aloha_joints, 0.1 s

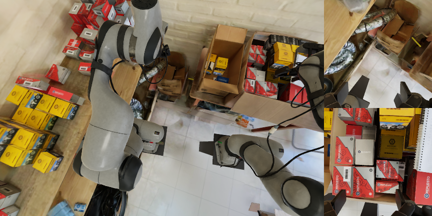R joints -1 -40 -12 -136 -7 105 -5, 370 -414 409, 17 -2 -99, -8 -100 0, 86. L joints -7 -42 -2 -127 3 93 -36, 351 265 477, 17 6 -98, 46 -89 3, 89. Camera -48 129 1054, 25 11 -96, 15 -99 -7
[-0.115, -0.737, -0.034, -2.220, 0.051, 1.629, -0.626, 0.99, -0.016, -0.703, -0.217, -2.366, -0.123, 1.829, -0.090, 0.96]

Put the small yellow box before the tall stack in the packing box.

[-0.092, -0.793, 0.028, -2.211, 0.083, 1.587, -0.567, 1.00, -0.016, -0.703, -0.217, -2.366, -0.123, 1.829, -0.090, 0.96]
